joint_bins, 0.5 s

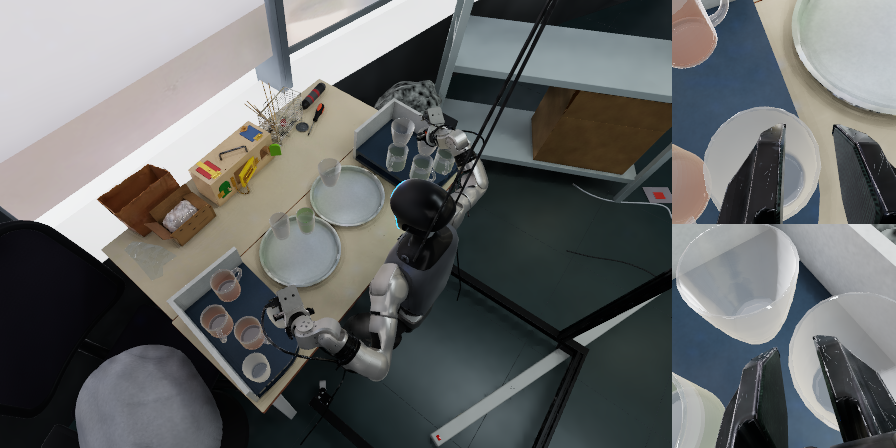R joints 0 -74 -45 0 65 72 -8, 265 -441 175, 69 -41 -60, -38 -90 18, 18. L joints 39 60 77 -28 -47 56 -58, 190 317 183, 76 -27 -59, -38 -92 -7, 21. Camera -148 498 1164, 34 -39 -85, -76 -65 0

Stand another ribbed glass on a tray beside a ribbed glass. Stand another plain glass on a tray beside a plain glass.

121 124 151 142 125 116 132 59 125 128 111 124 131 126 139 67
